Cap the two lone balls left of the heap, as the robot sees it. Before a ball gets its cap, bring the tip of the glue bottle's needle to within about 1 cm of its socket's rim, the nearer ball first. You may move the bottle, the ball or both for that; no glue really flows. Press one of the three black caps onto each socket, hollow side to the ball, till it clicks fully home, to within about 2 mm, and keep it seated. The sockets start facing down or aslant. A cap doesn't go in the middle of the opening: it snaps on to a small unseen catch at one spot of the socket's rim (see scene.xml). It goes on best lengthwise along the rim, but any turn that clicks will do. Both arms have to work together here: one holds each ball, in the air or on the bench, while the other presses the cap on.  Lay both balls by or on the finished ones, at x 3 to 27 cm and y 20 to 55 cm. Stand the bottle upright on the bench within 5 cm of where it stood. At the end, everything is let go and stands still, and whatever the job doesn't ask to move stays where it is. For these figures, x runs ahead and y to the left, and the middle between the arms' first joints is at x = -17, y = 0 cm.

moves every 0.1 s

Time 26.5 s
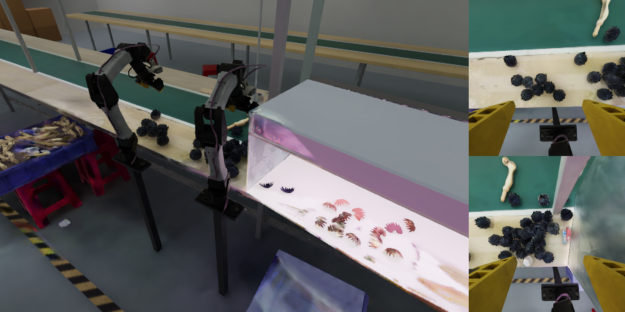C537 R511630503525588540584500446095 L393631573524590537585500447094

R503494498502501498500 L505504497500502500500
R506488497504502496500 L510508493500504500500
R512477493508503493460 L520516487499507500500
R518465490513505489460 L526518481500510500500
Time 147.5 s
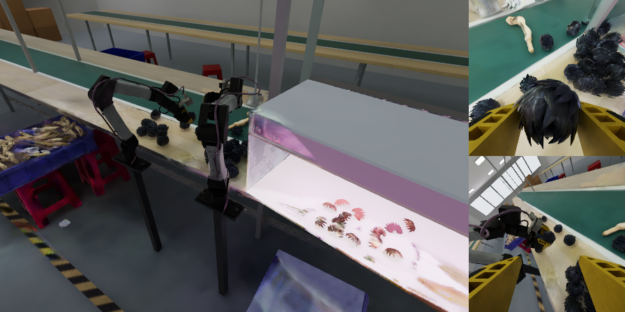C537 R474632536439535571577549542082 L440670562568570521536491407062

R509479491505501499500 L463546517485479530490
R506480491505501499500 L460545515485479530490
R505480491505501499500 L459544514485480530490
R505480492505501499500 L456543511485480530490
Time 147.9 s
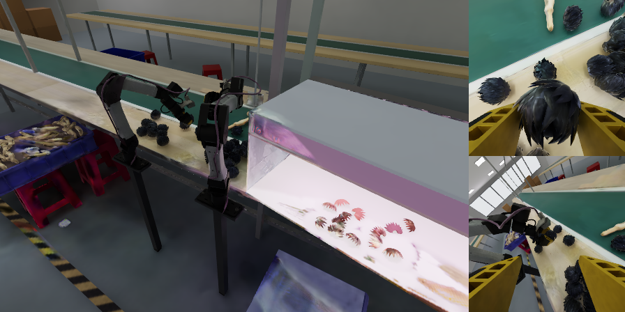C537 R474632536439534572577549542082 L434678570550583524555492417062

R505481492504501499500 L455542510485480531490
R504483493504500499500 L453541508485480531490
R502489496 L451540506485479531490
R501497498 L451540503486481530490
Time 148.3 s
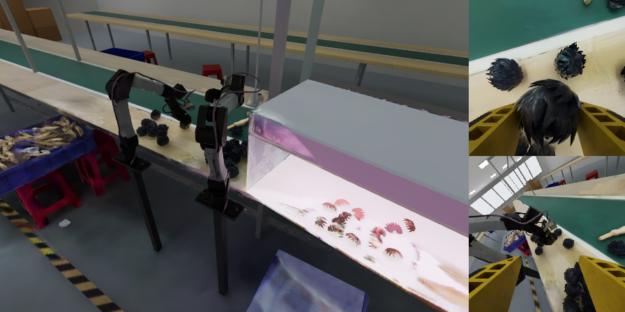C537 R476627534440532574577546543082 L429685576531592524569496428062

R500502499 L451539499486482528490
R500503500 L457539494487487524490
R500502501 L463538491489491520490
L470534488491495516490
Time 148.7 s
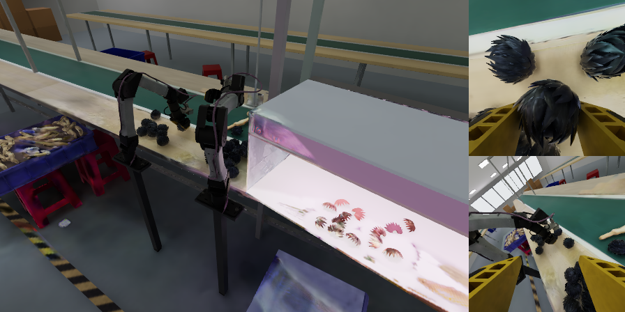C537 R475627534440532573577546544082 L422694580515597521579501438062

L474530487492497514490
L475526486492498513490
L474525484491498513490
L474523482491499513524
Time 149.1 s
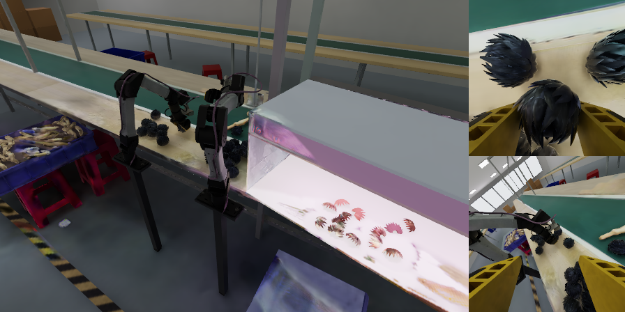C537 R475627534440532573577546544082 L423697581514596522580502440065

L474521482491499513524
L473521482491499513516
L473520481491499513500
L473521481491499513500
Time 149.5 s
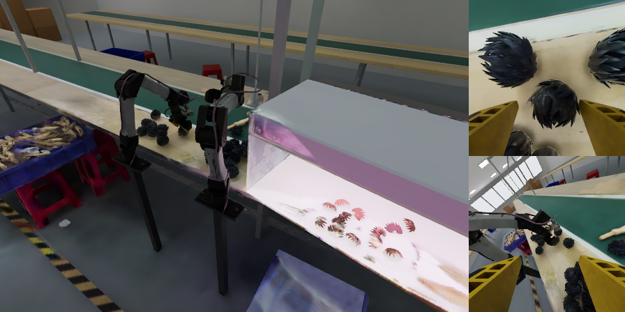C537 R475627534440532573577546544082 L422698581512597522580503440085

L475518481491499512500
L480510484492500509500
L486500488494500506500
L491488490496500504500
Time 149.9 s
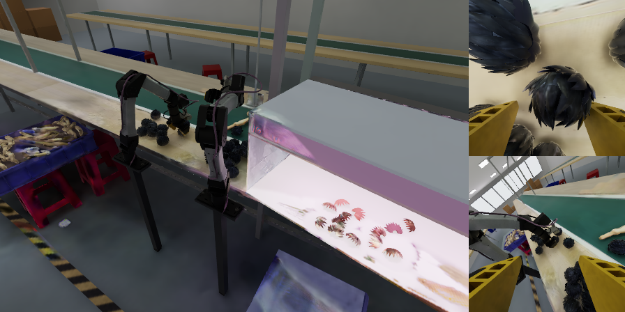C537 R476627534440532573577547543082 L417702578505599516580506441085

L494478490497501503500
L495464491
L498452492
L500457493
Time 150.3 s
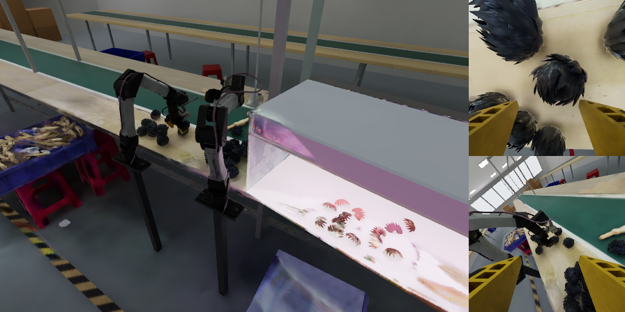C537 R476627534440532573577547543082 L416695576503599515580506441085

L498461490
L494468487
L493469486
L496468489
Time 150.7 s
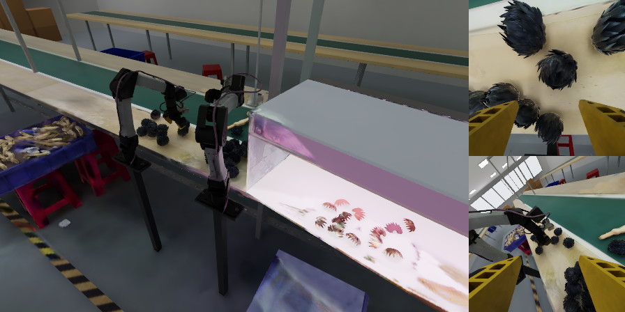C537 R476627534440532573577547543082 L414689575503599514580506441085

L498469491
L499476492
L499479492
L498480491
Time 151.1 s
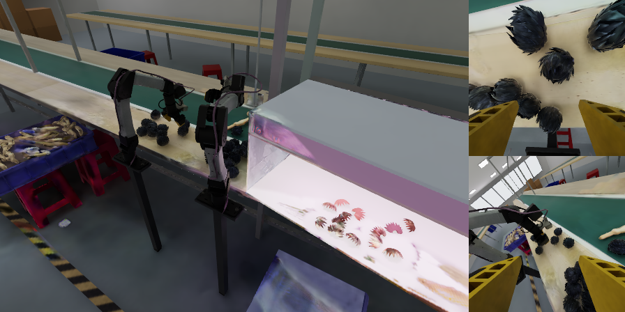C537 R476627534440532573577547543082 L413684573502599514580506441085

L499478492
L500476493
L501476493
L501479494
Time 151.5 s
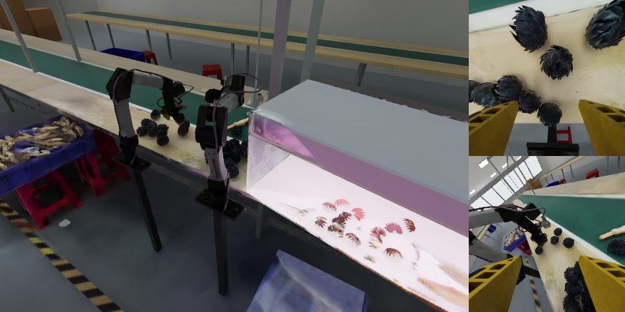C537 R476627534440532573577547543082 L413681572502599514580506441085

L501482494
L501485495
L502486495
L502486496
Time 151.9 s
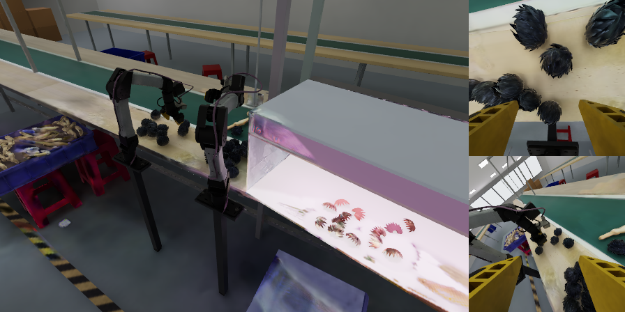C537 R476627534440532573577546543082 L412680572502599513580507441085

L502486496
L502487497
L502492498
L501498498
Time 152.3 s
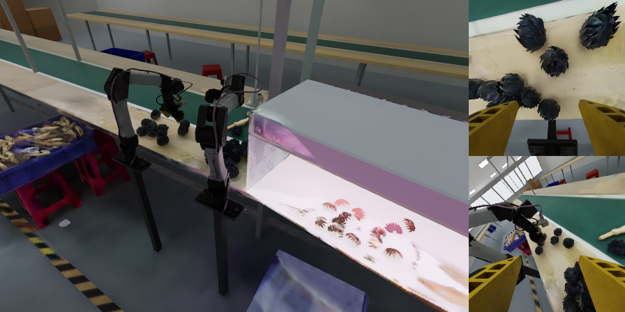C537 R476627534440532573577546543082 L413677571504599515580506440085

L500501498
hold
hold
hold
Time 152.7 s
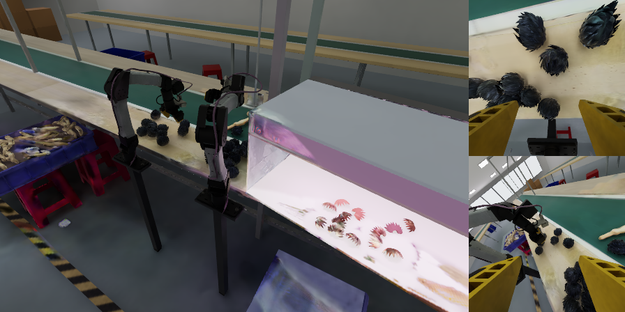C537 R476627534440532573577546543082 L413677571503599515580506440085

hold
hold
hold
hold
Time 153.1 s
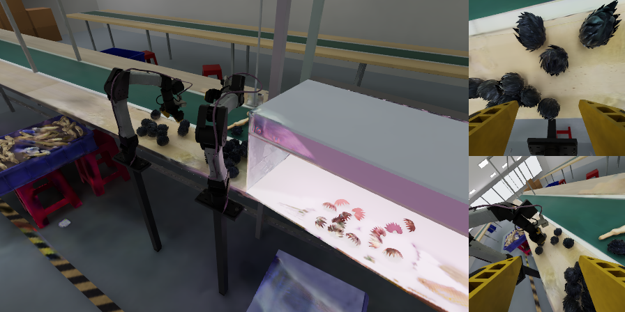C537 R476627534440532573577546543082 L413677571503599515580506440085

hold
hold
hold
hold
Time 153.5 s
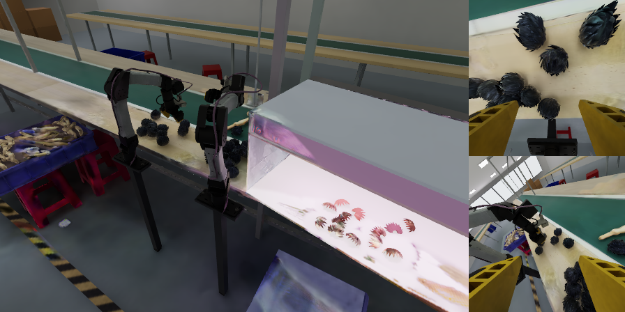C537 R476627534440532573577546543082 L413677571503599515580506440085

hold
hold
hold
hold
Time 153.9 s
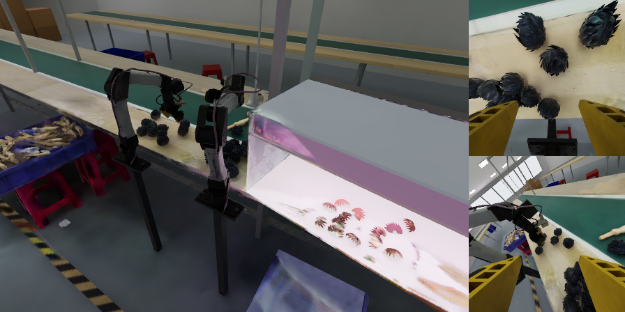C537 R476627534440532573577546543082 L413677571503599515580506440085

done
